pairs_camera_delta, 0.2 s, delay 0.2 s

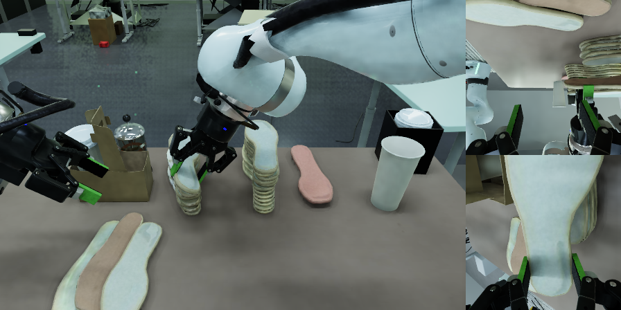R -98 41 722, -52 76 38, 83 34 45, 55. L -232 51 590, 74 50 45, -16 -51 84, 75. Camera 562, 0 -83 -56

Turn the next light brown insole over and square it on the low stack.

R: position x=-12 y=-1 z=+65 rotation rx=+5.9 ry=+12.3 rz=-22.7 grip=-40 | L: position x=-57 y=-5 z=+3 rotation rx=+24.4 ry=+11.3 rz=+37.3 grip=+1
